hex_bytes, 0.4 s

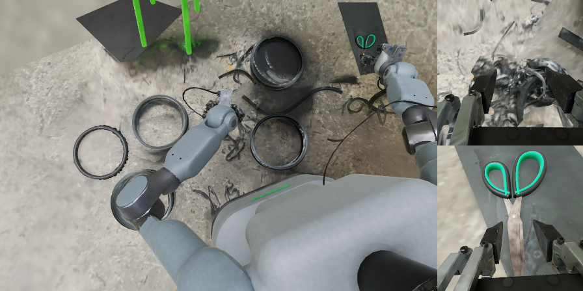R 724 1095 515, 8 79 61, 99 1 -13, 40. L 37 1024 258, 7 91 40, 99 0 -17, 59. Camera 1115, 1 100 7, 100 -1 0

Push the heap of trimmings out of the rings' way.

8067FD8018008008009B08047DFA7D8087F17E66A6
